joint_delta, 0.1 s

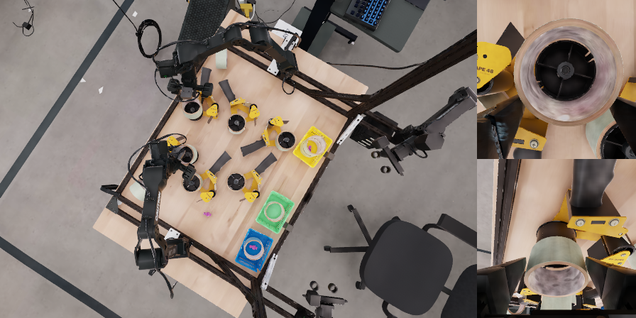R joints -48 123 100 -57 -26 -70, 284 -105 89, -18 43 -89, -91 -42 -1, 79. L joints 36 100 70 -44 12 35, 187 138 89, -2 -33 -94, -100 2 1, 79. Camera -53 80 1090, 4 -7 -100, -86 -51 0

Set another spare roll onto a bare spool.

R507506500503516506459 L495516507494490501460
